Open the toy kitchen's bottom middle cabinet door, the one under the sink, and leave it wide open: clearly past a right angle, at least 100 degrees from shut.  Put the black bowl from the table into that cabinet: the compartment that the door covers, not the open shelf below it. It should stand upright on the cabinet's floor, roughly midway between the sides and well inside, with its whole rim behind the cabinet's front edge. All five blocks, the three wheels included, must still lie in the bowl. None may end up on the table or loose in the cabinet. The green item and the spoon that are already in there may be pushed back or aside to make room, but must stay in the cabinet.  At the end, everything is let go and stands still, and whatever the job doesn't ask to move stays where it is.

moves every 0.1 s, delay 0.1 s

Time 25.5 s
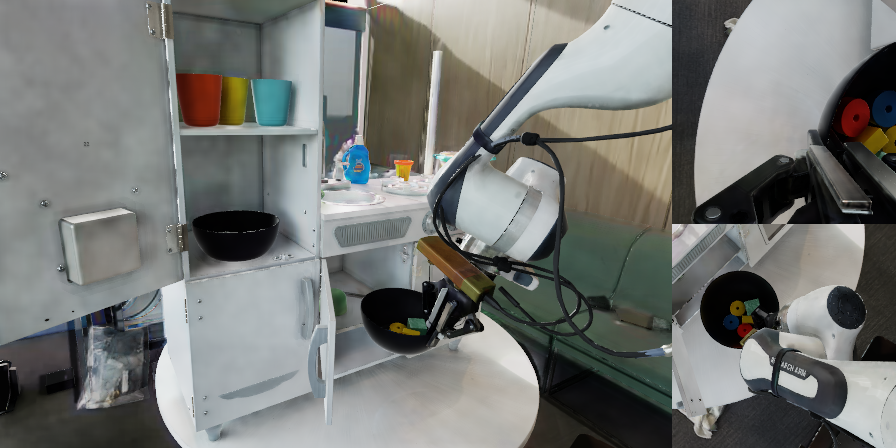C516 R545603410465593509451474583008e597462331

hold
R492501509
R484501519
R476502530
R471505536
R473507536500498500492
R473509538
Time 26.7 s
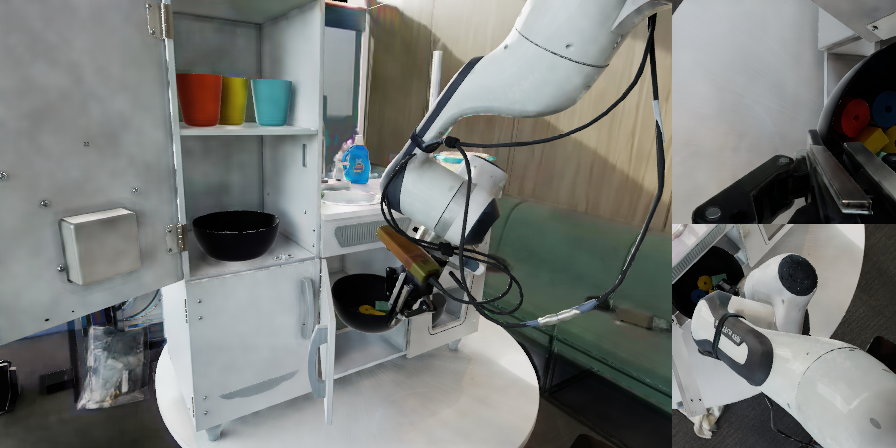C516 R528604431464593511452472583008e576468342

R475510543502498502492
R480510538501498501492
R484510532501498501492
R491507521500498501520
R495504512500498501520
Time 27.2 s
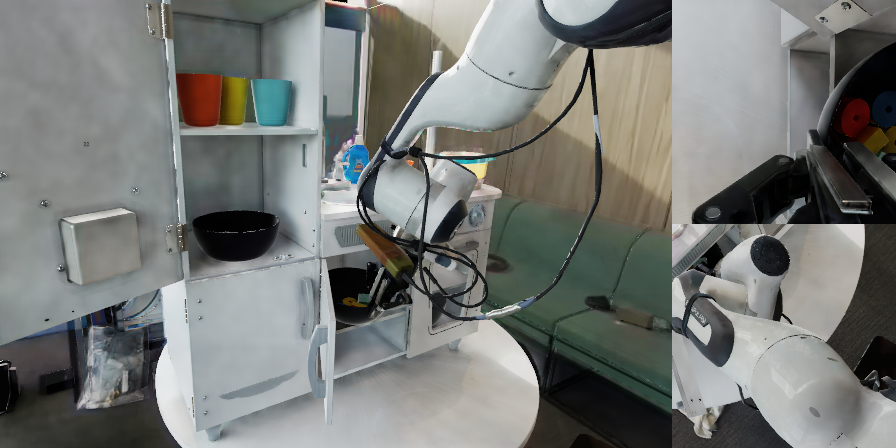C516 R521607443464592513453470583008e567473347

R499501505500498502520
R501500501499498502511
R502501499499498502500
R502501499499497501500
R502501499
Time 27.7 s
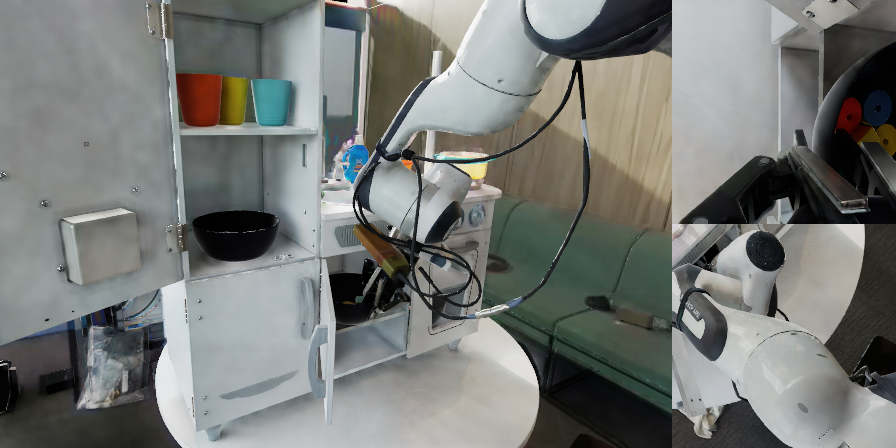C516 R520607445463592513452469582028e565475349

hold
hold
hold
hold
hold
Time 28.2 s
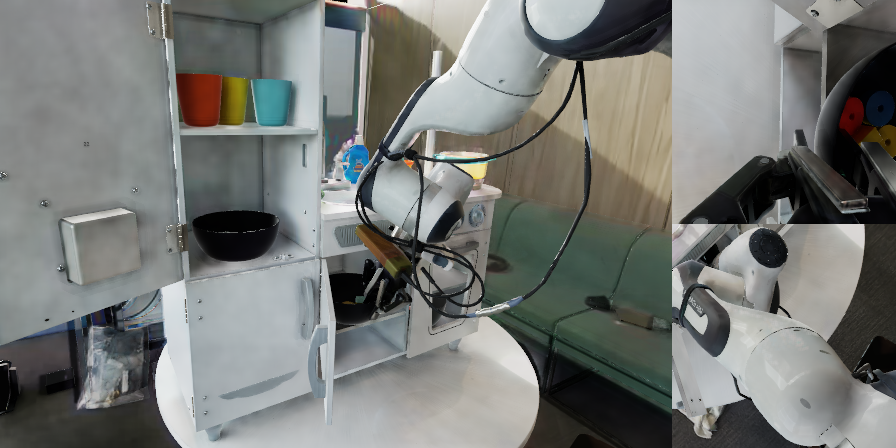C516 R520608445462592512451469582028e566475350

R499500506507500504500
R499500512514500508500
R498501518520501511509
R498502520522501511509
R497501522523501510513
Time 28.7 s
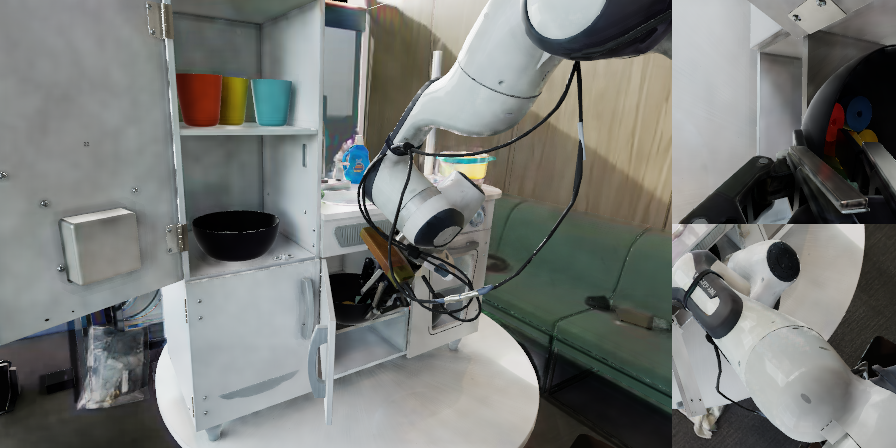C516 R517607448450583526456451575037e566476351

R496500523523501509506
R494499524523501509511
R492499523522501510506
R497501518516501507505
R500501516514500505507
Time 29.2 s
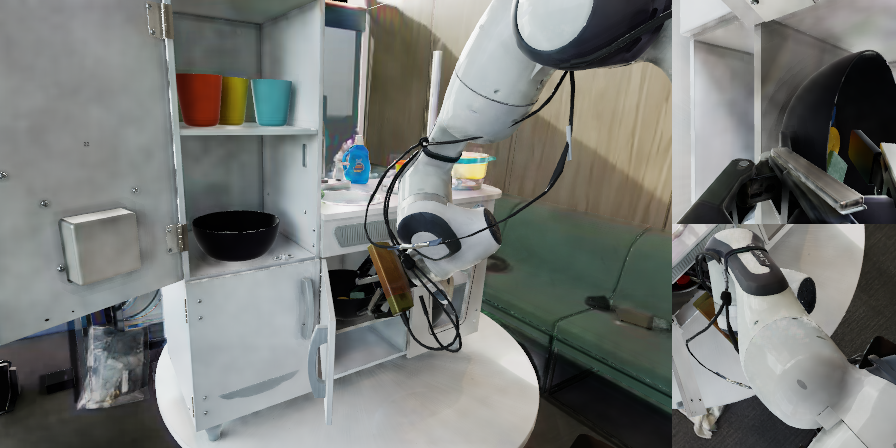C516 R513605456439564548467425558049e566478354

R500501513512500504507
R500500511512500505505
R501502508510501504500
R502502505510501504504
R503502504510501504505
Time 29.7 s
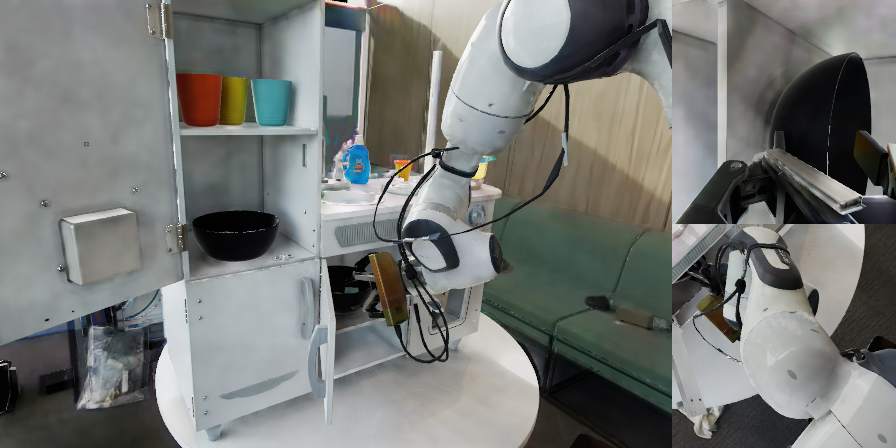C516 R511604461435551557474415546056e564480356

R503502503510500505505e499505506
R505503500507500503500e501503505
R506505498504501501500
R505505495
R503505493
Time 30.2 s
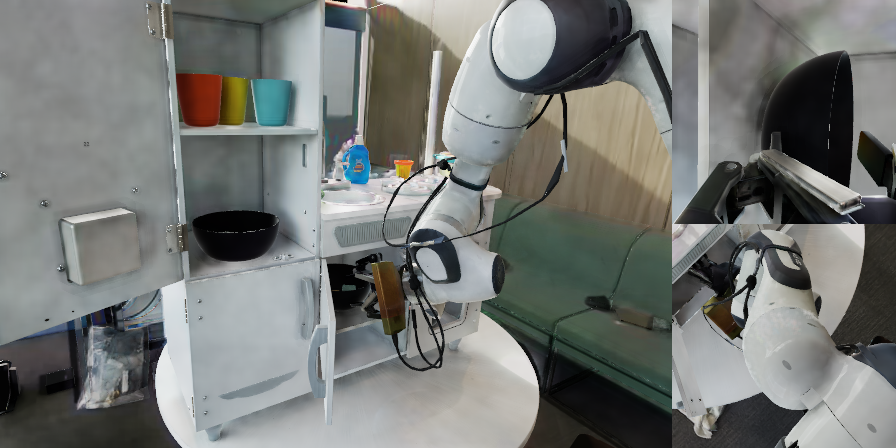C516 R510603464433542561478410537061e564482358

R503505492
R503505492
R504504493
R503503494
R502501496
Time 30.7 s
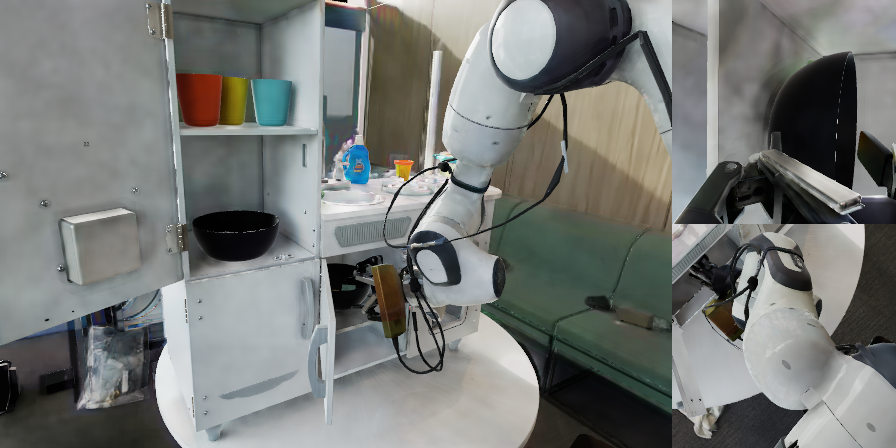C516 R511604463433543561477410538061e563482358

R500499498
R500498499
R499497500
R499497500
R499497500
R499497500
R500498499
hold
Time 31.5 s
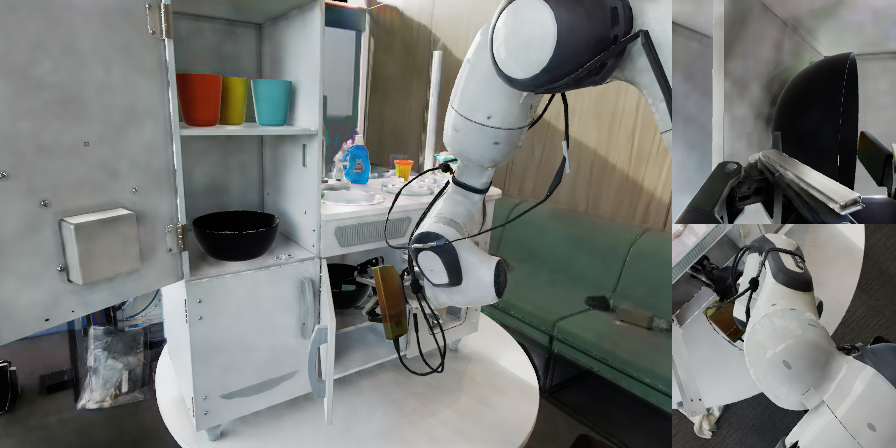C516 R511604462433542561478410537061e564482358

hold
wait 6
R503500495
R506499490
R512498481
R517496473
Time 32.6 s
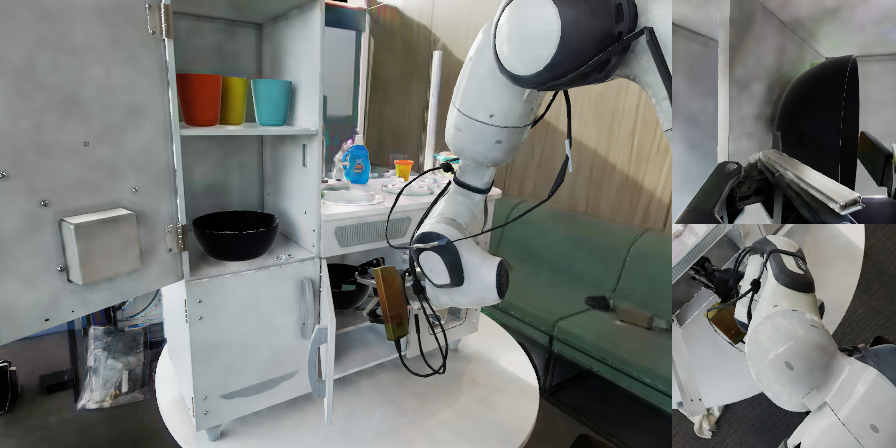C516 R512605460434543561477410538061e565480357

R523494463500500501527
R528491456500500501527
R532487450497500500524
R533483447494500498515
R529480451493500497506
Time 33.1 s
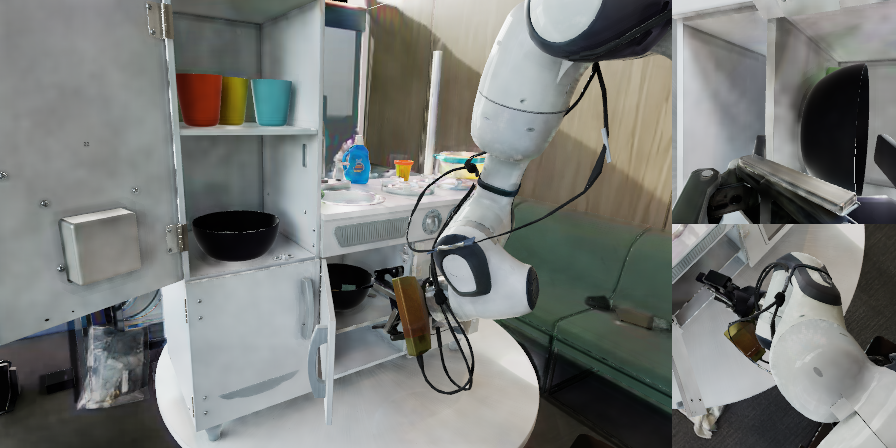C516 R522605445435547560475412542087e572474351

R526479456493499496500
R520481466494499497500
R516485475495499498500
R510489486497499499500
R506494494
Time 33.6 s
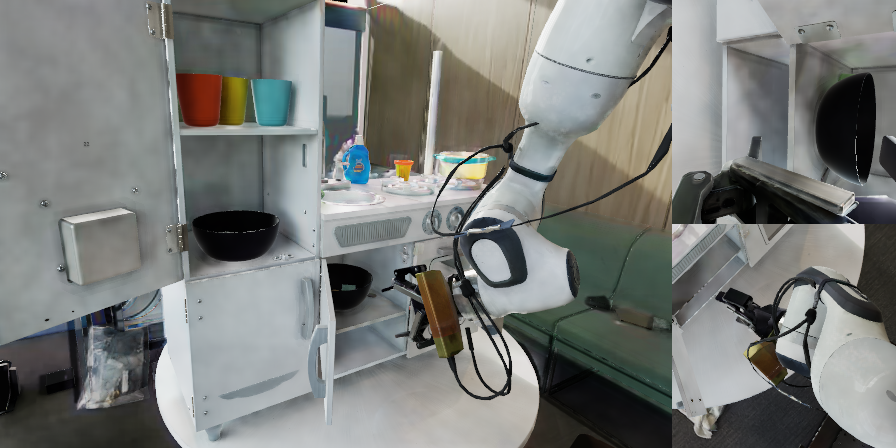C516 R529600431437553556472417547087e583466342

R504497500
R503499503
R503499504
R502499505
R502498505
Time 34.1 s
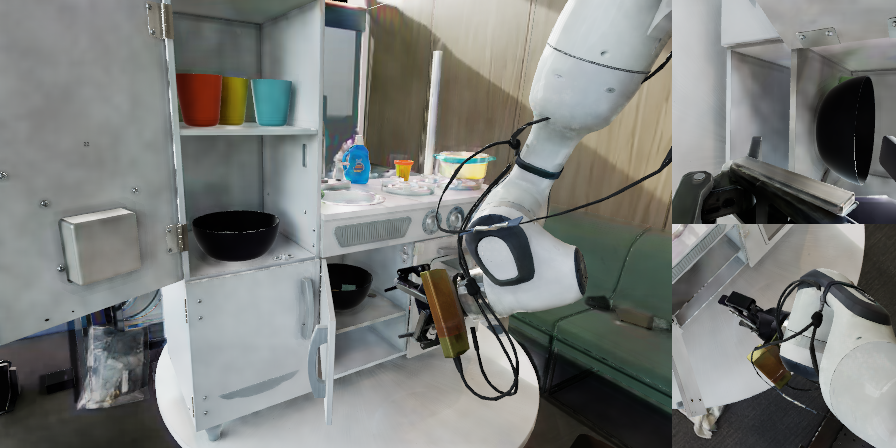C516 R529599430436554555471417547087e585465340

R500498504
R499498504
R498499503
R499500502
hold
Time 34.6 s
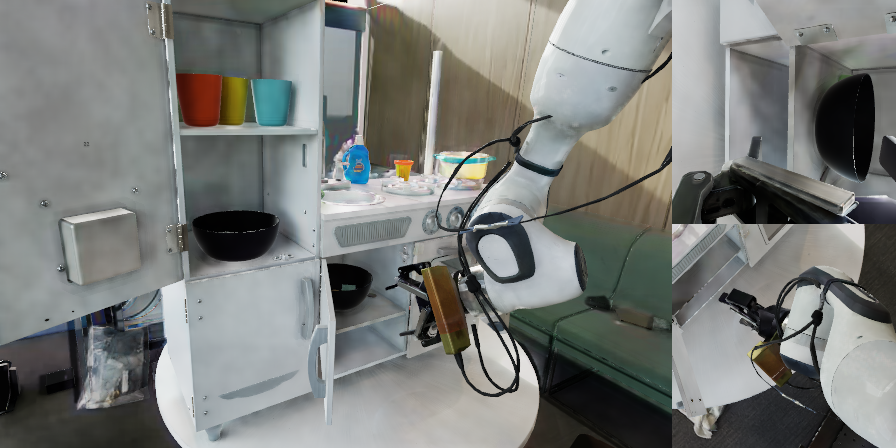C516 R529599431436554555471417548087e585465340

hold
hold
hold
hold
hold
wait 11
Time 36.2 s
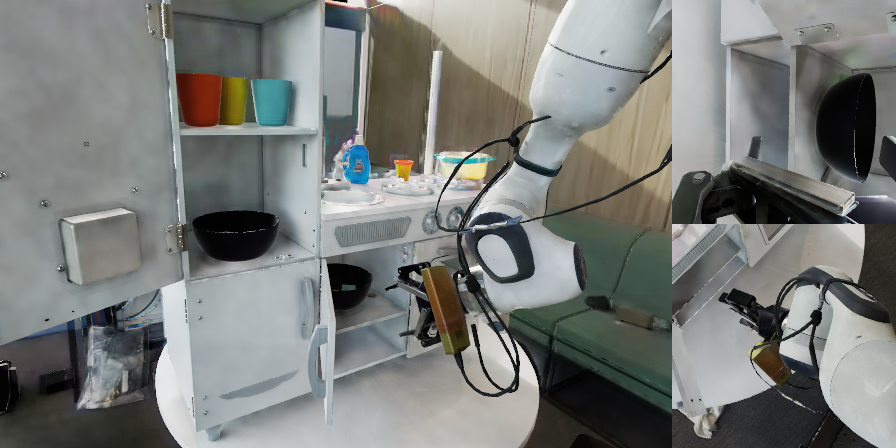C516 R530599431437554555471417548087e585465340

hold
hold
hold
hold
hold
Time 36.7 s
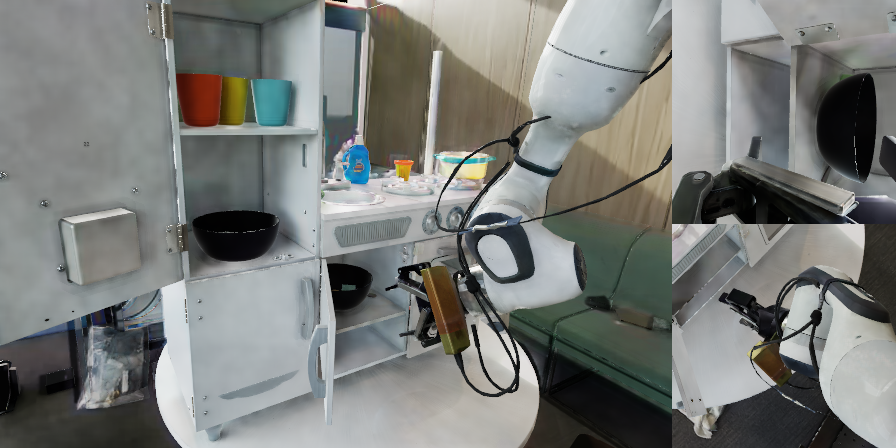C516 R530599431437554555471417548087e585465340

done
